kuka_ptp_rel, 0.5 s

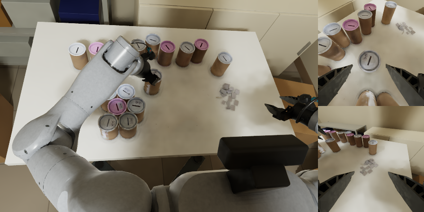R joints 8 26 -34 -111 63 10 22, 360 -401 184, 75 31 -58, 37 -93 -1, 82. L joints 44 -53 -39 -87 -32 57 -30, 514 72 135, 35 -46 -82, -79 -61 1, 82. Camera 2 179 856, 45 -16 -88, -9 -99 14

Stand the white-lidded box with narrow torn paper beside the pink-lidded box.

R: GRIP(82.6)
L: PTP_REL {A1 1.28, A2 -3.89, A3 2.13, A4 6.40, A5 1.81, A6 -5.05, A7 1.29}
L: GRIP(82.1)
